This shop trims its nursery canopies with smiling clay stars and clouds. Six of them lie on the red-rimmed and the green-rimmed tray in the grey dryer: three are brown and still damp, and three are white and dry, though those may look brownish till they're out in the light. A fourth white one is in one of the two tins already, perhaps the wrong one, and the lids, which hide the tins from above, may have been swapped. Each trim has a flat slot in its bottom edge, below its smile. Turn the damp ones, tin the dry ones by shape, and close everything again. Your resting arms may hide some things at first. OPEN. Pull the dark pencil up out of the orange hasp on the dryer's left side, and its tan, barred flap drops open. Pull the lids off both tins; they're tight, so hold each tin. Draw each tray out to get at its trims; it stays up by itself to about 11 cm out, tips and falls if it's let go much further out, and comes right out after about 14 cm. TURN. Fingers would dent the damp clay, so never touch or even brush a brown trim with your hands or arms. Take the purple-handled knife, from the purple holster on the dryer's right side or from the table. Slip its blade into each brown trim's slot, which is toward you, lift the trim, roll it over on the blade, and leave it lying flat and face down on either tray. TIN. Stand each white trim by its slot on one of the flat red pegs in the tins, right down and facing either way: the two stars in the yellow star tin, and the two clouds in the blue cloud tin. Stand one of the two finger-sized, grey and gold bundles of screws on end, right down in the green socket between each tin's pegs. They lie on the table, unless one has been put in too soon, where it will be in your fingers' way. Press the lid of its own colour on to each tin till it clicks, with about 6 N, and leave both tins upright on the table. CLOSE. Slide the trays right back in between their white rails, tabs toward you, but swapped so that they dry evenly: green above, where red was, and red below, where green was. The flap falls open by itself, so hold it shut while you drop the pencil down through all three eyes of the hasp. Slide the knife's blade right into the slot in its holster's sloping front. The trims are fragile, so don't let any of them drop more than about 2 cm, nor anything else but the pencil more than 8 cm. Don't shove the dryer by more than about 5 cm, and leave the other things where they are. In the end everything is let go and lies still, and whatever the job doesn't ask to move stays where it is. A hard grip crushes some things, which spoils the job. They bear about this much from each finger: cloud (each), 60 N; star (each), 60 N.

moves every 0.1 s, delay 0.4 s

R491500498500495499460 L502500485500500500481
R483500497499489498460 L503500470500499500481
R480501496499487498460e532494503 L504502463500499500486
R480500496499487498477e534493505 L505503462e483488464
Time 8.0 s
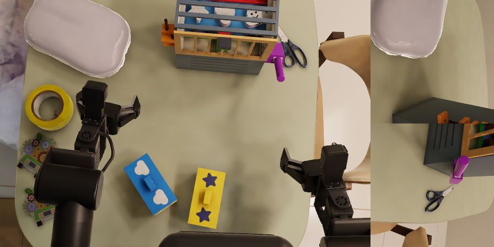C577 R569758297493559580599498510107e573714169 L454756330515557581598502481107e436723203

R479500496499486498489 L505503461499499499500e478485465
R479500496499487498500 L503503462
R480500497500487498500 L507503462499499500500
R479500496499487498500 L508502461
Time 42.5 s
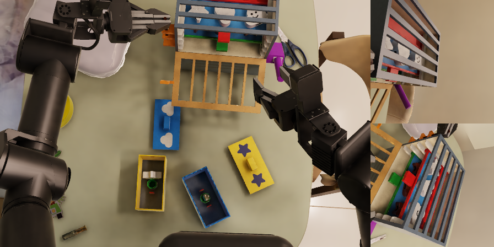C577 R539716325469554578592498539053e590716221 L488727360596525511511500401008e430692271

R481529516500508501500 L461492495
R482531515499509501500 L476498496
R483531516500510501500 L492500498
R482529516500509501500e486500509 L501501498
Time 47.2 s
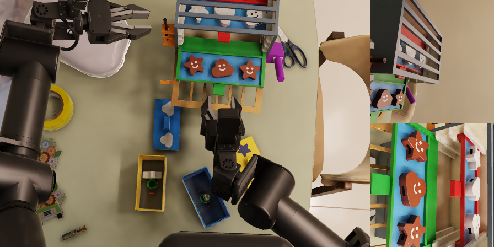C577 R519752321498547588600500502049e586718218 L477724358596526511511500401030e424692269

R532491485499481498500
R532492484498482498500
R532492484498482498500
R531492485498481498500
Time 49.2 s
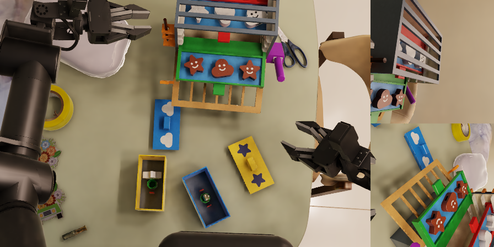C577 R556743298435557550561500579049e634669209 L477724358596526511511500401030e424692269

R500499504498504503491 L496505487499497502500
R499499507495508506491 L492509473499494504500
R499500507495508507493 L489514466498494505500
R498500507495508507500 L489516464497494506500
R499501508495510508500 L490514464498494506500
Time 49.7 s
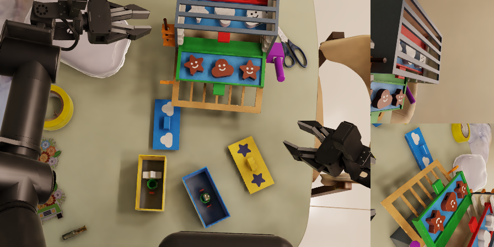C577 R557743299435557550562501579048e634668209 L477724358596526512512500401030e422693267

R498500507495509507500 L490513466498494505500
R498500506495509507500 L490514466498494505500
R498499507495509508500 L490513465498493506500
R498500507495508507500 L490513467498494506500
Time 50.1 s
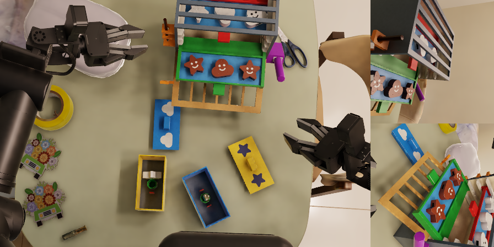C577 R557743302436554554570513570041e634670209 L474727346592533520522499402030e408698251

R499500507495509507500 L490513466497494505500
R498500508495510508500 L489513465497493505500
R498500507495509507500 L490512467498494505500
R498500507495508507500 L491513466498494506500e485489468
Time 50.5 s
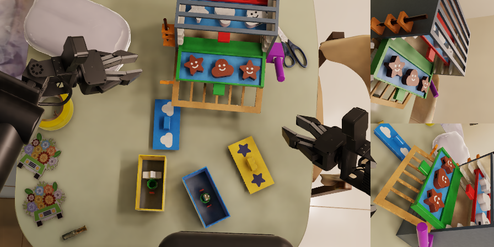C577 R556743304438552558577526559041e633673209 L470732334587540528531499405030e396698237

R498499508495509508500 L490513465497493506500e485487467
R498500507495509508500 L491513466497493505500
R498500507495509507500 L490513466497493505500
R499500507495509508500 L490514464497493506500
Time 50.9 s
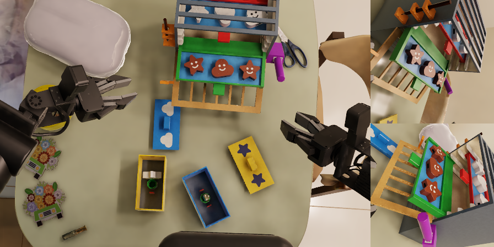C577 R556743307440550563580538546041e632676209 L466736322581547535540499409030e388693225

R498499507495508508500 L491513466497494505500
R499501508494510508500 L495509479498497503500
R498500510493513510500 L498504492
R497500510493514511500
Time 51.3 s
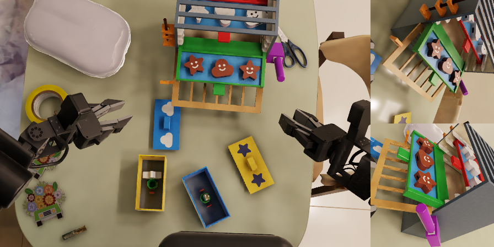C577 R555743310443549566581550532041e631679209 L463740310573553543550500414030e383687214

R497500510493513511500
R497499510492513511500
R498499511492513511500
R497499510493513512500e487521495
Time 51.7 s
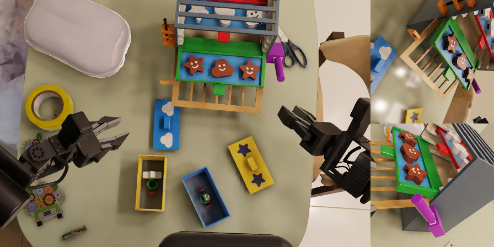C577 R555744313448549571577562513041e629683208 L461743302570557544553500415030e380683209

R497499510493514512500e485522494
R498500510492514512500
R497499510493513511500
R496498511493513511500
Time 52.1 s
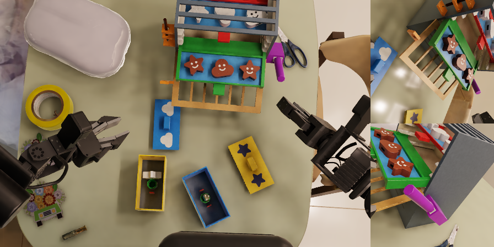C577 R555744317455550574567574492041e625689208 L461742303569557544554500416030e380683209

R496499510493513512500
R496497511493513512500
R496498511493514512500
R495497511493514512500
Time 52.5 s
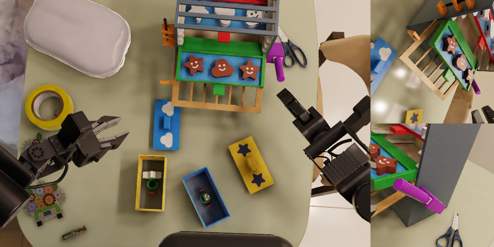C577 R554745321462552577551581471041e619697207 L461742303569557544554500416030e380683209

R495496511493513512500
R496495511494512510500
R497496510495511509500
R497496508496508508500
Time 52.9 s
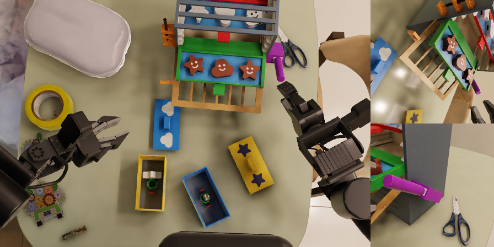C577 R554746325469555577530583453041e612704207 L461742303569557544554500416030e380683209

R498497508496508508500
R499498509495510508500e477514504
R498498508495509508500e477513504
R498497506498505505500
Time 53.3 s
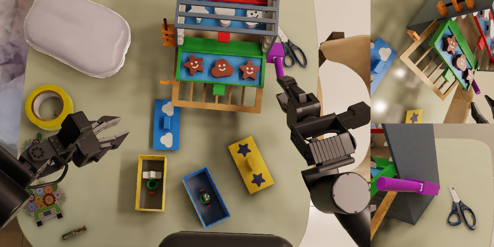C577 R553746328474559577510581442041e604711209 L461742303569557544554500416030e380683209

R500498503
hold
hold
hold
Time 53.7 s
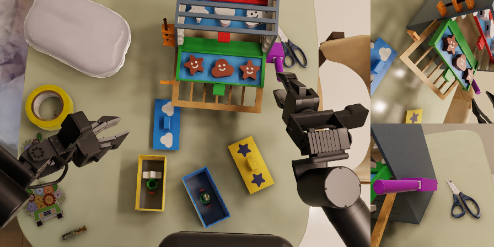C577 R552745330477561575495577436041e597715210 L461742303569557544554500416030e380683209

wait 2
R503509510502500499500
R504519518504500499500
R503523521
R500521522
R499510515500500500460
R498502505500500500460
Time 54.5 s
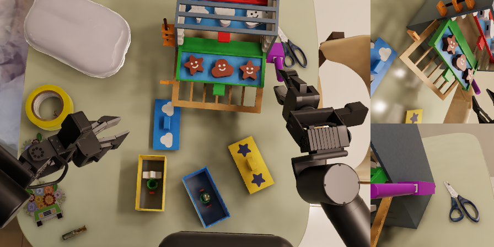C577 R553747334478559577495578438041e596715212 L461742303569557544554500416030e380683209

R498499500500499501472
R499500500500499500483
R499499500500499500483
R499499500500500500483
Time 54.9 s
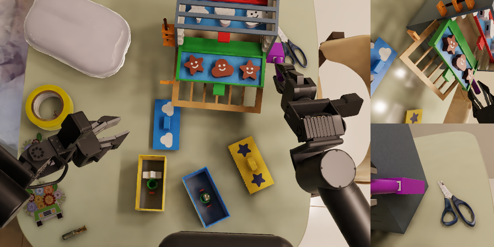C577 R554754340478559578494579439023e594716216 L461742303569557544554500416030e380683209

R499493494
R498488488498500500490
R498485485
R498483485499500500490
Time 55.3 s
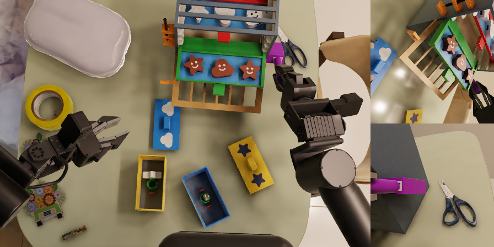C577 R554754340477559578494579439018e594716216 L461742303569557544554501416030e380683209

R498482481
R497479477
R497478474e501501478
R497478474e501501478
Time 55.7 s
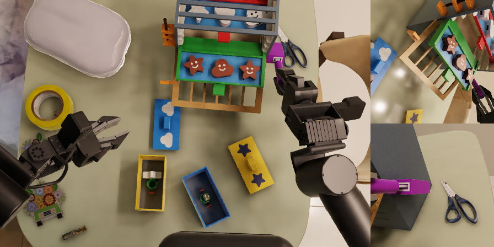C577 R553749336478561576494577437018e595715214 L461742303569557544554501416030e380683209

R499488484
R500496494
hold
hold
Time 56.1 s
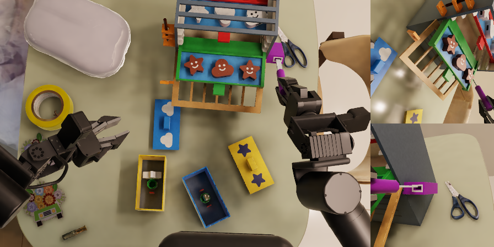C577 R552741327478561576495577437018e597715208 L461742303569557544554501416030e380683209

hold
R495493487505500500490
R490487475510500500490
R487489468510499500490
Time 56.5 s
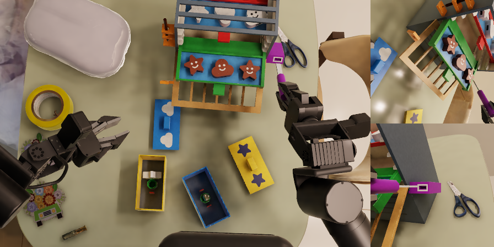C577 R552739324478561576495577437018e597715204 L461742303569557544554501416030e380683209

R486491467510498499490
R485489467512499499490
R486492469510499499490
R484500469511498499490
R483504471515498499490e491492465
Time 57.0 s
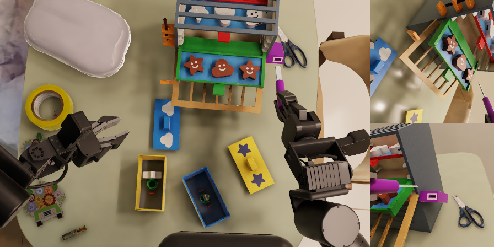C577 R549733316478549584495586449018e598714194 L461742303569557544554501416030e380683209

R480522476515498499490e485497471
R483537483513499499490
R489530490507499499490
R490528496507499499490
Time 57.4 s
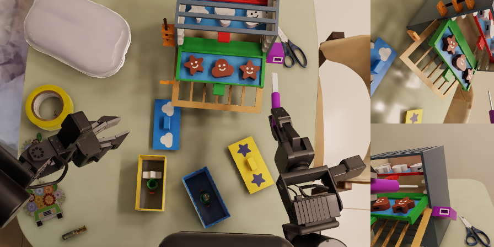C577 R544728306478531593498595468018e598711182 L461742303569557544554501416030e380683209

R489528500511500499490
R488535499509499499490
R491522500505499500490
R494517502504500500490
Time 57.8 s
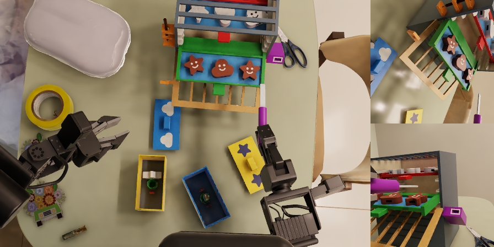C577 R539737300477514596499599486018e592711176 L461742303569557544554501416030e380683209

R493515503505500500490
R493517503505499499490
R495511503504499500490
R497506505
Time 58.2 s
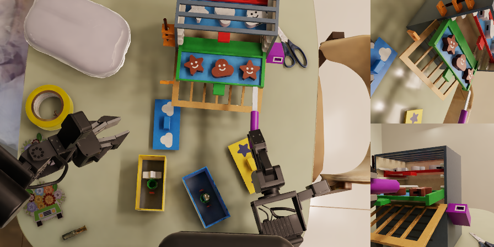C577 R535747300477502597500600498018e587714178 L461742303569557544554501416030e380683209

R497502507
R498501508
R498501508
R499501508
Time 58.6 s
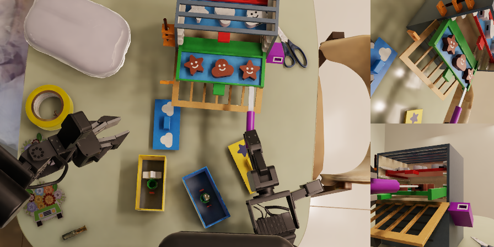C577 R534752301476496597501600504018e584717181 L461742303569557544554501416030e380683209

R499500508
R499501505
R500501502
hold
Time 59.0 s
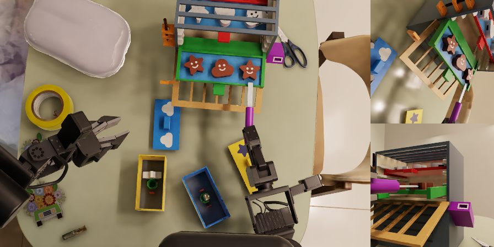C577 R534752304476496597501600504018e583718183 L461742303569557544554501416030e380683209

hold
hold
R500500501501499499490
R500500502
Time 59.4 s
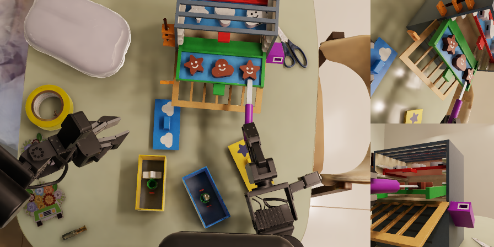C577 R533753306476496597501600504018e583718185 L461742303569557544554501416030e380683209

R500500505
R500500507
R500499508
R500499508
R500499505
R500500502
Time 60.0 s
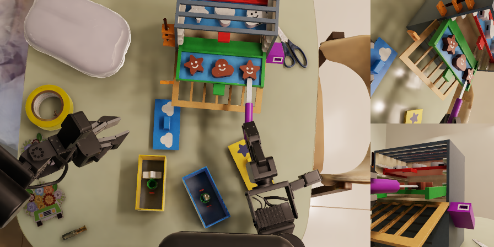C577 R533753307475496597501600505018e583718186 L461742303569557544554501416030e380683209

hold
hold
hold
hold
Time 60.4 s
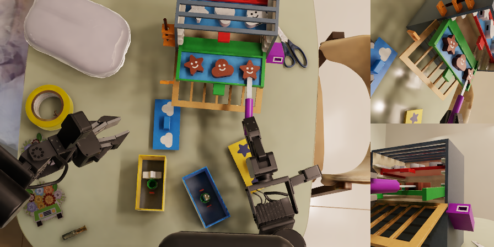C577 R534752309475496597501600505018e583719187 L461742303569557544554501416030e380683209

R500499505499499500490
R501499508
R502498511
R502499510
R502495506500499497490
R501491501500500493490
R501490499501500487490
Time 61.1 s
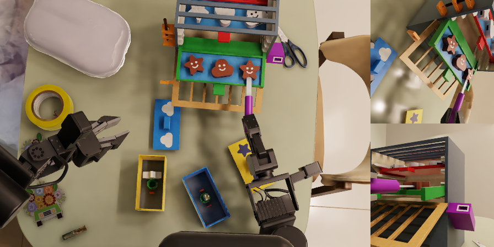C577 R534752311474497597501600504018e583719189 L461742303569557544554501416030e380683209

R498493498500500483490
R499495498500500481490
R498493499500500482490
R499493499500500482490
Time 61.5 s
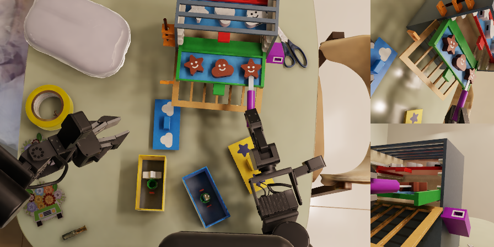C577 R535750313474499597509600504018e584719190 L461742303569557544554501416030e380683209

R499493499500499481490
R499494499500499481490
R500493500501499481490
R499493500501499482490
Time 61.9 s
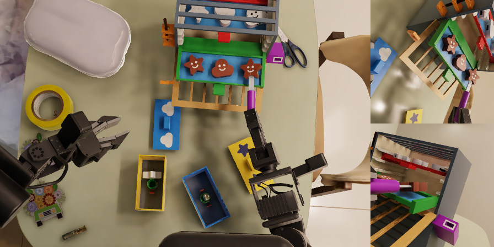C577 R535749313476507597536593502018e587718190 L461742303569557544554501416030e380683209

R500494500500499481490e506498501
R499495499500499481490e506498501
R502495500501500482490
R501497500501499481490
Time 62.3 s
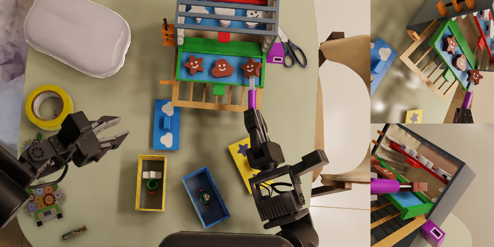C577 R535747313478514597560580502018e591717192 L461742303569557544554501416030e380683209

R500497500501498481490
R500497500501498481490
R500497500501498481490
R499497500501498482490
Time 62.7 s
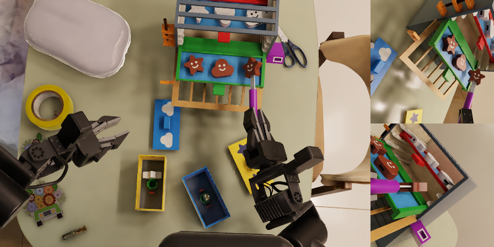C577 R536746313483520596580560502018e594716193 L461742303569557544554501416030e380683209

R500497501501499482490
R500496501502499481490
R499496500502498481490e503499505
R499497500501498481490e503499505
